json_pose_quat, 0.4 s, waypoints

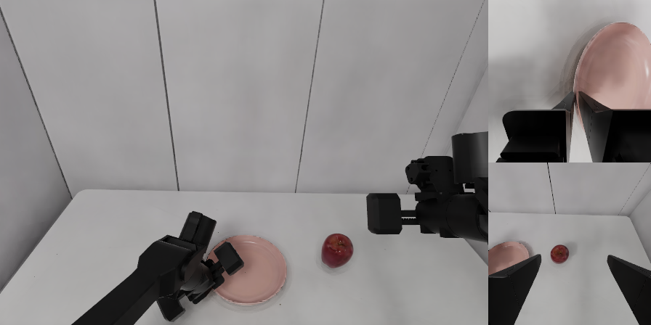R 353 -250 276, 78 0 -63, 1 -100 2, 86. L 372 104 26, 43 -22 -88, 44 -80 42, 4. Camera -27 49 617, 84 -2 -54, -1 -100 3
{"right": {"position": [0.353, -0.250, 0.276], "rotation": [0.005, 0.903, 0.007, 0.429], "gripper": 0.086}, "left": {"position": [0.372, 0.104, 0.026], "rotation": [0.172, 0.930, 0.269, 0.180], "gripper": 0.004}}

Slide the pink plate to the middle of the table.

{"right": {"position": [0.353, -0.249, 0.276], "rotation": [0.005, 0.903, 0.008, 0.429]}, "left": {"position": [0.391, 0.087, 0.026], "rotation": [0.178, 0.928, 0.273, 0.181], "gripper": 0.000}}
